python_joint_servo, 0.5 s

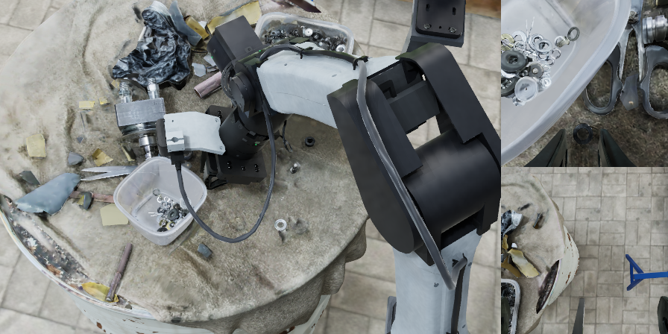R joints -13 77 99 -83 -7 -11, 278 -354 322, 49 0 -87, -1 -100 -1, 98. L joints -49 112 67 -38 -28 -67, 296 86 24, 43 22 -88, 35 -93 -6, 23. Camera 177 428 792, 8 -43 -90, -98 -18 0
right.servo_j([-0.228, 1.336, 1.725, -1.451, -0.118, -0.188])
right.gripper.move(0.098)
left.servo_j([-0.859, 1.954, 1.171, -0.663, -0.487, -1.175])
left.gripper.move(0.023)

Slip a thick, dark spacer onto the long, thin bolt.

left.servo_j([-0.856, 1.976, 1.151, -0.618, -0.488, -1.173])
left.gripper.move(0.022)
